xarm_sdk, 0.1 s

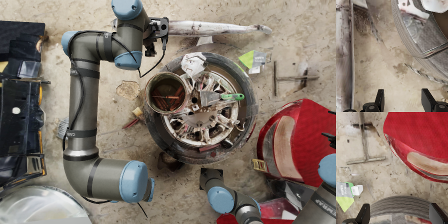R 439 -570 401, 18 -4 -98, -98 -1 -18, 78. L 723 99 266, -1 -13 -99, -100 -4 2, 52. Camera 479 -12 990, -7 4 -100, 7 -100 -4
right.set_servo_cartesian([439.1, -570.5, 400.7, -169.9, -2.1, -89.8])
right.set_gripper_position(760)
left.set_servo_cartesian([722.7, 98.6, 266.5, 179.1, -7.3, -87.6])
left.set_gripper_position(508)

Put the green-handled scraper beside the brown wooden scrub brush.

right.set_servo_cartesian([439.2, -570.4, 400.8, -169.7, -2.1, -89.9])
right.set_gripper_position(765)
left.set_servo_cartesian([695.2, 29.9, 301.2, 179.6, -5.8, -87.1])
left.set_gripper_position(509)
